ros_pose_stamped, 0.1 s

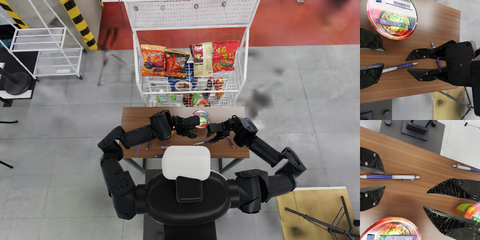R 336 -170 71, -6 44 -90, 99 16 1, 23. L 358 -82 128, -2 -54 -84, -100 4 -1, 21. Camera -11 23 1354, 35 -1 -94, -6 -100 -1
right_pose: {position: {x: 0.3360, y: -0.1697, z: 0.0709}, orientation: {x: -0.631, y: -0.742, z: -0.151, w: 0.171}}
right_gripper: {position: 0.0225}
left_pose: {position: {x: 0.3580, y: -0.0823, z: 0.1281}, orientation: {x: 0.664, y: -0.692, z: 0.198, w: 0.202}}
left_gripper: {position: 0.0210}

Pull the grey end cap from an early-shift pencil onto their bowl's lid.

right_pose: {position: {x: 0.3306, y: -0.1704, z: 0.0649}, orientation: {x: -0.630, y: -0.743, z: -0.146, w: 0.173}}
right_gripper: {position: 0.0232}
left_pose: {position: {x: 0.3579, y: -0.0823, z: 0.1280}, orientation: {x: 0.665, y: -0.691, z: 0.198, w: 0.202}}
left_gripper: {position: 0.0218}
